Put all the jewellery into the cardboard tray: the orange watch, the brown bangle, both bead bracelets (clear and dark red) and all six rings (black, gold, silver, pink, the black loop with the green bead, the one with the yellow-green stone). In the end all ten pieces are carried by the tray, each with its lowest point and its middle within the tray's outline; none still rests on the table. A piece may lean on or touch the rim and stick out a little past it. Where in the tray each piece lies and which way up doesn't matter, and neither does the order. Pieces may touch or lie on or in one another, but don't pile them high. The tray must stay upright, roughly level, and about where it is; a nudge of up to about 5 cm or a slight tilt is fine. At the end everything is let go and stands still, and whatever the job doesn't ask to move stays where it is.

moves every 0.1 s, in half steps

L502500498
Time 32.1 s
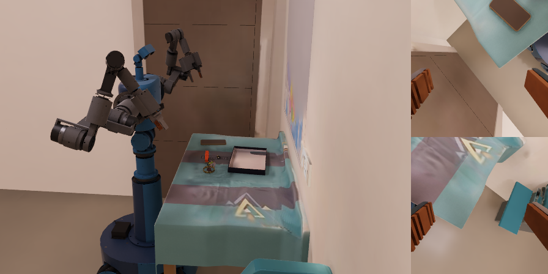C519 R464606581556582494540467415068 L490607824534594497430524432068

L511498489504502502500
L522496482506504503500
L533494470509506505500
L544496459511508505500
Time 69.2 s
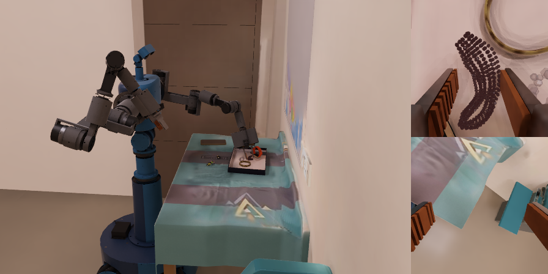C519 R464606581556582494540467414068 L565695715526591469404528501030

hold
hold
L500500500500500500514
L500500500500500500507
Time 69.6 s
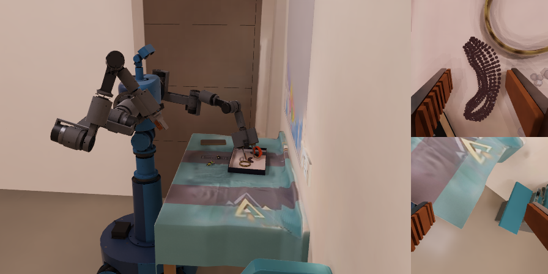C519 R464606581556582494540467414068 L565695715526591469404528501039

hold
hold
hold
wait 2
L496482498
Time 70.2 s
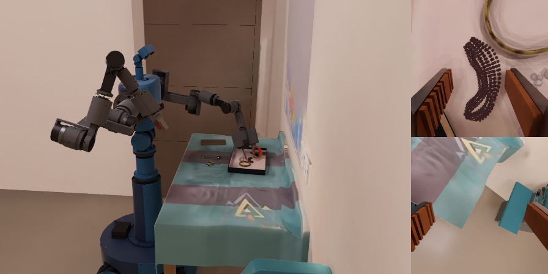C519 R464606581556582494540467414068 L565694714526591468404528501038

L494462499
L473452495506508501500
L449450491513516505500
L434448487515520509500
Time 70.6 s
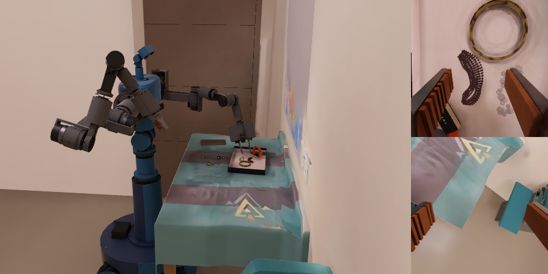C519 R464606581556582494540467414068 L558685713521594472404525510038

L428444485515522509500
L426444481515522509500
L428444483517522508500
L459468490510514503500
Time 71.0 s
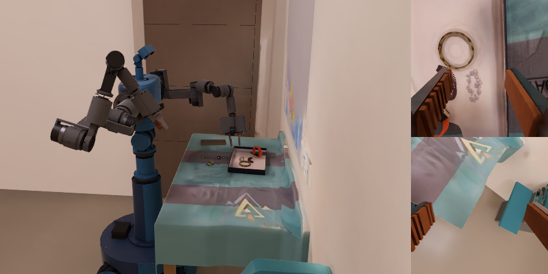C519 R464606581556582494540467414068 L543674709512597480405517528038

L487492495
hold
hold
L459534490507508505500
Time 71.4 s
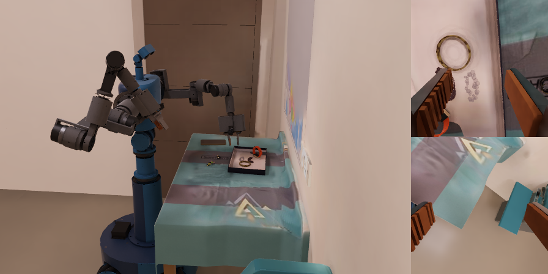C519 R464606581556582494540467414068 L541674709511598481406517530038

L360602466524528514500
L286634452532544517500
L317596460524538514500
L418538482509518507500
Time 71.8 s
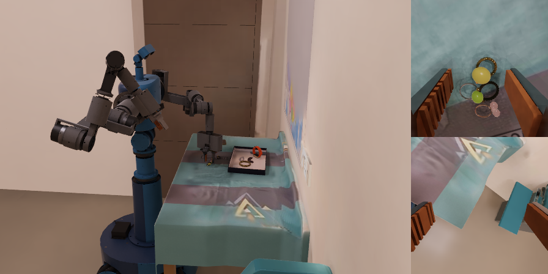C519 R464606581556582494540467414068 L507695701499600496415501553038

L484506498
hold
hold
hold
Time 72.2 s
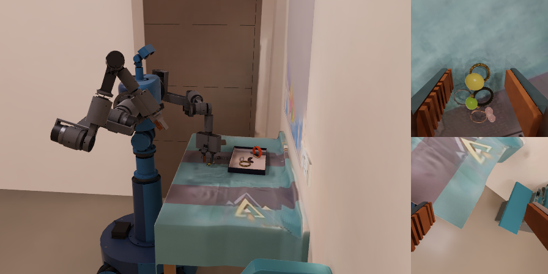C519 R464606581556582494540467414068 L506695701498600497416500554038

hold
L502502500502500498495
L502504500502500498495
L502504500500500500494
L502504502500500500495
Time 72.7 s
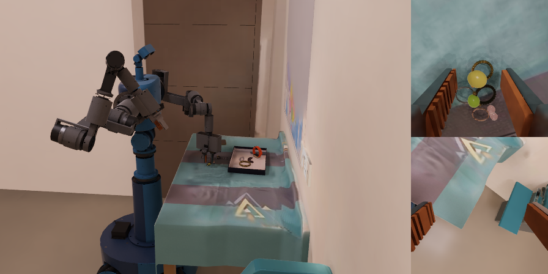C519 R464606581556582494540467414068 L507696701499600497415501553031

L502504502
L500504500
L500506500
L500506500
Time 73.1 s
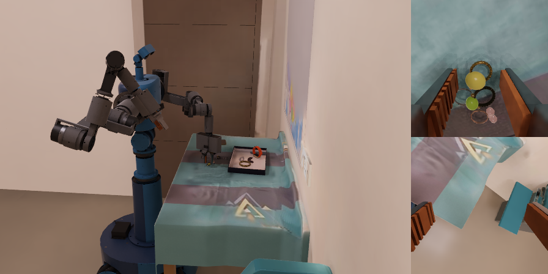C519 R464606581556582494540467414068 L507696702499600498415500553030

L500506500
L502504500
L502504500
L500506500
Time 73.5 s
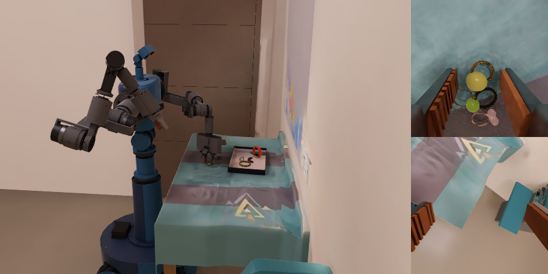C519 R464606581556582494540467414068 L507697702499600498415500553030

L500506500
L500506500
L500504500
L500504500
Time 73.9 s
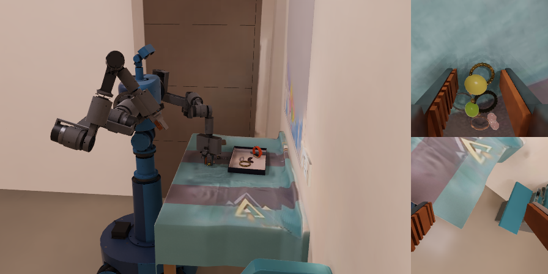C519 R464606581556582494540467414068 L507698702499600498415500553030

L500504500
hold
hold
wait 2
L500500500502500500495
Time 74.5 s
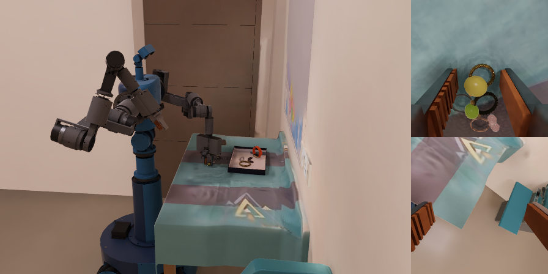C519 R464606581556582494540467414068 L507699701499600498415500553029

L500500500502500500495
L500500500500500500493
L500500500500500500493
L500500500500500500493
